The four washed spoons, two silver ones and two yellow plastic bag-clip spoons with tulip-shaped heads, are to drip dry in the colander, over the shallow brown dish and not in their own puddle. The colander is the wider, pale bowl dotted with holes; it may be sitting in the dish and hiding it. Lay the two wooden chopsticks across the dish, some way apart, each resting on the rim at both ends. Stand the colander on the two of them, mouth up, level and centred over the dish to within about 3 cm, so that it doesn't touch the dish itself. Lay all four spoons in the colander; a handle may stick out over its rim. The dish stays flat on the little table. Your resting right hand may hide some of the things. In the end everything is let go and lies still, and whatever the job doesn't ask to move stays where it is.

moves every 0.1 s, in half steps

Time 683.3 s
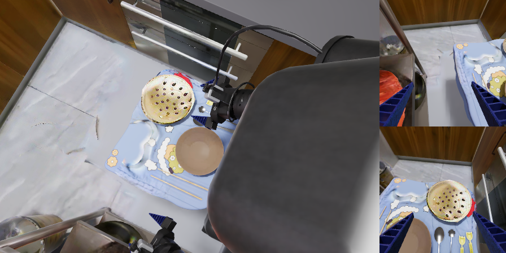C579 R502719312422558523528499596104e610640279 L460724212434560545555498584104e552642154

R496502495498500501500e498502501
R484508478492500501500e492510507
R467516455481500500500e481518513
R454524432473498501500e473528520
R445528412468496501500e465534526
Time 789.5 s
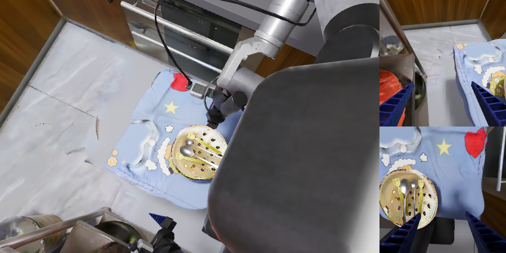C579 R517727304477597502543509590079e560621349 L460724212434560545555498584104e552642154

R506498506
hold
hold
hold
hold
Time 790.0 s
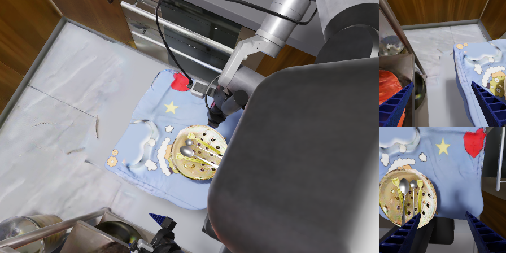C579 R518727304477597501543509590080e561620349 L460724212434560545555498584104e552642154

hold
hold
hold
hold
hold
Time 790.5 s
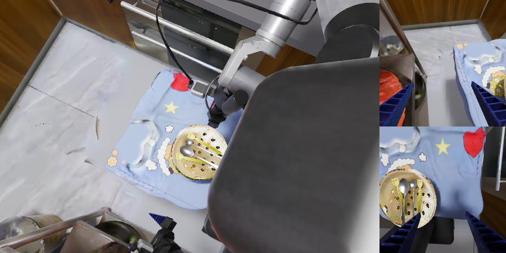C579 R518727304477597501544509590080e561620349 L460724212434560545555498584104e552642154

hold
hold
hold
hold
hold
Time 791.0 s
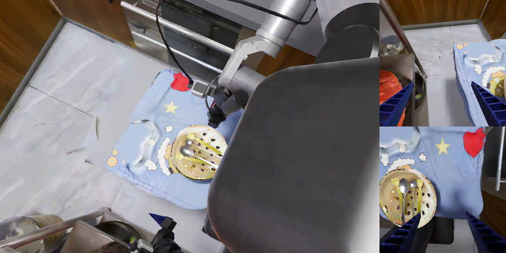C579 R518727304478597501544509590080e561620349 L460724212434560545555498584104e552642154

done
